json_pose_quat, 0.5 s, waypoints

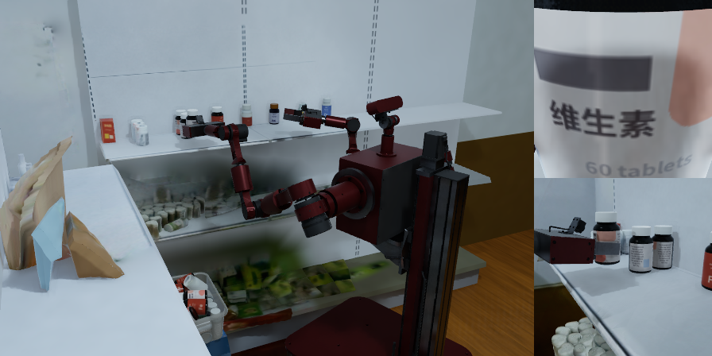R 565 -36 126, 72 67 15, 68 -73 1, 92. L 832 262 70, 97 -19 -13, -19 -98 0, 57. Base. Camera -919 1466 605, 69 -64 -34, -68 -73 0
{"right": {"position": [0.565, -0.036, 0.126], "rotation": [0.272, -0.605, -0.243, -0.708], "gripper": 0.092}, "left": {"position": [0.832, 0.262, 0.070], "rotation": [0.062, 0.749, -0.075, 0.655], "gripper": 0.057}, "base": [0.000, 0.000, 0.000]}

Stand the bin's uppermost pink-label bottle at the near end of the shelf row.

{"right": {"rotation": [0.271, -0.605, -0.243, -0.708]}, "left": {"position": [0.851, 0.259, 0.060], "rotation": [0.081, 0.748, -0.075, 0.655], "gripper": 0.017}}
